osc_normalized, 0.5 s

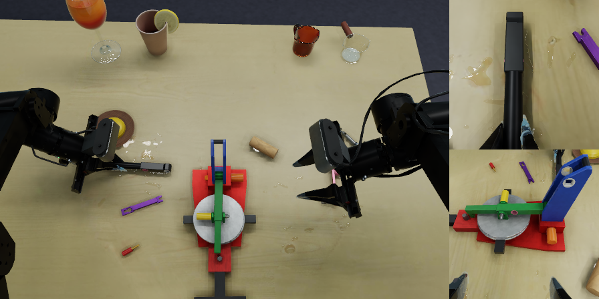R 379 -147 146, -8 84 -54, 99 2 -11, 57. L 465 215 18, -5 -69 -72, -100 6 1, 14. Camera 158 -11 746, 42 0 -91, -1 -100 0

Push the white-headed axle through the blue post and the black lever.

[0.133, -0.274, -0.118, -0.246, 0.057, -0.244, 0.22, -0.119, -0.078, 0.212, 0.165, 0.080, 0.042, 1.00]
